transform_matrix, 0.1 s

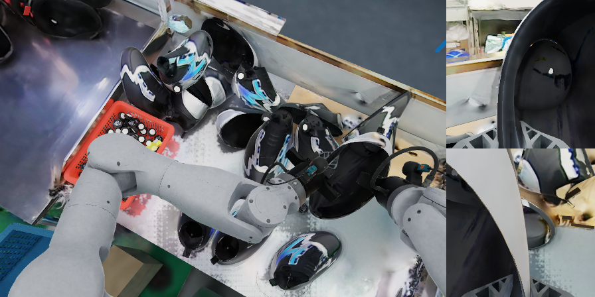R 466 -211 285, 47 13 -87, 5 -99 -12, 7. L 479 -105 284, 86 -39 -34, -40 -92 4, 9. Camera 152 15 992, 31 16 -94, 45 -89 0
right matrix: 0.881 0.047 0.471 0.466 -0.017 -0.991 0.130 -0.211 0.473 -0.122 -0.873 0.285; gripper: 0.007
left matrix: 0.324 -0.397 0.859 0.479 -0.099 -0.917 -0.387 -0.105 0.941 0.040 -0.336 0.284; gripper: 0.009

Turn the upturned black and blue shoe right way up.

right matrix: 0.881 0.048 0.471 0.466 -0.015 -0.992 0.129 -0.212 0.473 -0.121 -0.872 0.285; gripper: 0.001
left matrix: 0.323 -0.399 0.858 0.479 -0.099 -0.916 -0.389 -0.106 0.941 0.040 -0.335 0.284; gripper: 0.000
